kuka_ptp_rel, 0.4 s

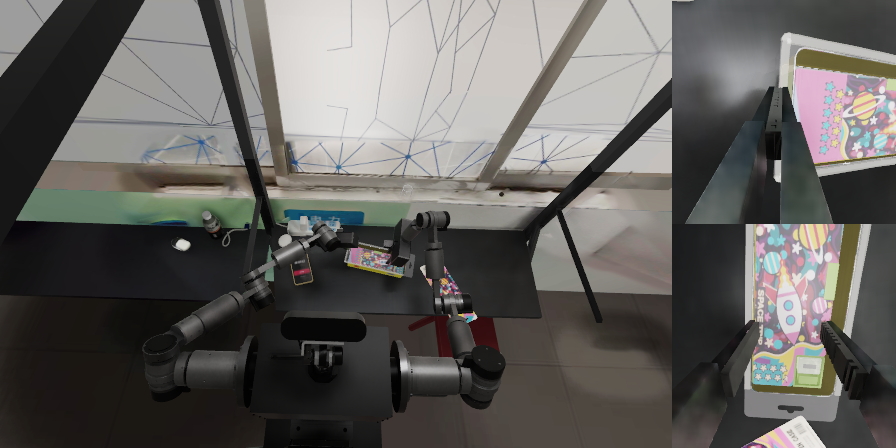R joints 151 -85 -99 -60 24 115 -70, 493 -237 99, 5 20 -98, 99 -15 2, 43. L joints -141 -120 145 -31 -28 60 -46, 547 -70 57, 24 -34 -91, -15 -94 31, 0. Camera -134 -8 1361, 52 -1 -85, 2 -100 3

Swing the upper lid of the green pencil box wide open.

R: PTP_REL {A1 1.11, A2 0.20, A3 0.00, A4 2.76, A5 -0.16, A6 -0.95, A7 -0.83}
R: GRIP(42.5)
